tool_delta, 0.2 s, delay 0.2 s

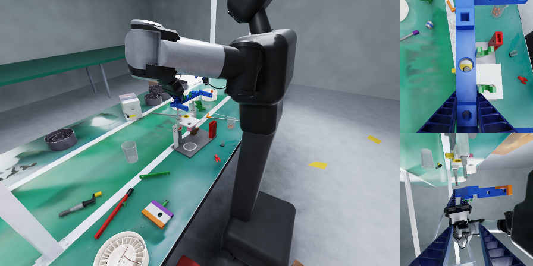R -1 321 1052, -30 30 -91, 94 -7 -33, 41. L -101 377 845, 31 86 40, 79 0 -61, 28. Camera 644, 0 56 83, 100 0 0

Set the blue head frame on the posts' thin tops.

R500500500500500500501 L495500509500499500472
